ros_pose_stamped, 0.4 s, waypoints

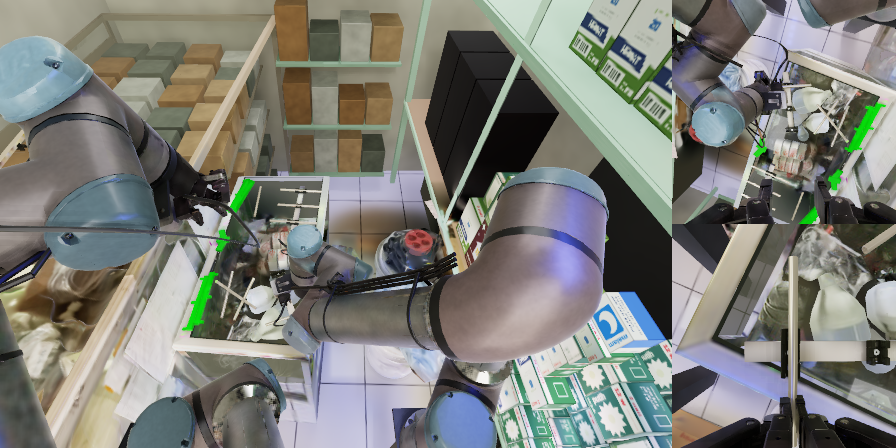R 330 24 37, 0 0 -100, 94 35 0, 6. L 279 172 483, 37 -13 -92, -24 94 -24, 36. Camera -110 -31 894, 66 -2 -75, -2 -100 1
right_pose: {position: {x: 0.3303, y: 0.0241, z: 0.0370}, orientation: {x: -0.570, y: -0.822, z: -0.003, w: 0.000}}
right_gripper: {position: 0.0060}
left_pose: {position: {x: 0.2785, y: 0.1715, z: 0.4830}, orientation: {x: -0.141, y: 0.969, z: -0.096, w: 0.179}}
left_gripper: {position: 0.0364}

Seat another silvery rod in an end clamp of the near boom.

right_pose: {position: {x: 0.3293, y: 0.0224, z: 0.0332}, orientation: {x: -0.570, y: -0.822, z: 0.001, w: 0.000}}
right_gripper: {position: 0.0000}
left_pose: {position: {x: 0.2786, y: 0.1715, z: 0.4830}, orientation: {x: -0.141, y: 0.969, z: -0.096, w: 0.180}}
left_gripper: {position: 0.0361}
